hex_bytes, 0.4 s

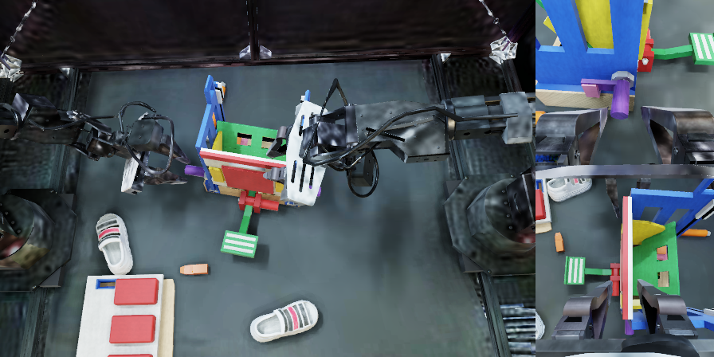R 2 625 289, -46 87 17, 18 -9 98, 29. L -177 762 341, 77 63 -8, -11 1 -99, 32. Camera 837, -1 92 39, 100 1 0

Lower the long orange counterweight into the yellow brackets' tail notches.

7BE8215A18247EC99584283C4E56A5C657E147978A
